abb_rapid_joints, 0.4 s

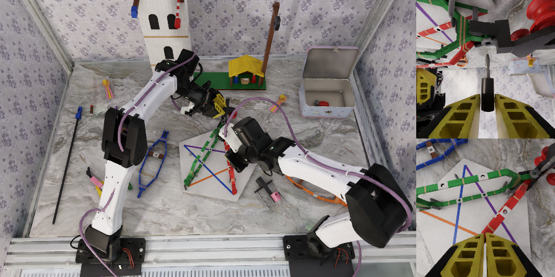R joints 41 83 49 -20 -3 -4, 270 -59 95, 40 42 -81, 73 -69 1, 0. L joints -26 138 125 -61 54 -110, 411 -36 134, -19 -80 -57, 97 -23 0, 15. Camera -152 2 953, 49 1 -87, -1 -100 -2
T_ROB_R: MoveAbsJ [40.8,82.8,48.8,-20.3,-3.2,-4.4], vmax, fine, tool0;
T_ROB_R: g_MoveTo 0.0;
T_ROB_L: MoveAbsJ [-26.4,138.2,125.5,-61.3,53.8,-109.7], vmax, fine, tool0;
T_ROB_L: g_MoveTo 14.8;

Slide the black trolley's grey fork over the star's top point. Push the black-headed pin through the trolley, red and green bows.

T_ROB_L: MoveAbsJ [-26.2,138.1,124.0,-60.5,53.4,-109.1], vmax, fine, tool0;
T_ROB_L: g_MoveTo 0.0;
